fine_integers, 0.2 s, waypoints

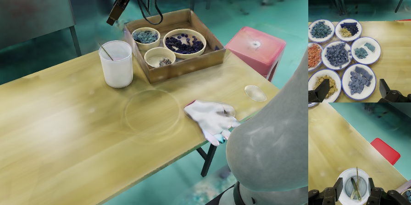R 635 -283 260, 34 39 -85, 76 -65 0, 50. L 348 361 404, 48 -2 -87, -1 -100 1, 88. Camera -43 -1 702, 54 -35 -76, -54 -84 1
63546,-28343,25985,-25684,-11809,-7248,4958,34826,36063,40398,30294,-169,7826,8778

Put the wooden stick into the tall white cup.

63827,-28432,26088,-25708,-11817,-7318,5023,34825,36061,40403,30294,-170,7828,8780
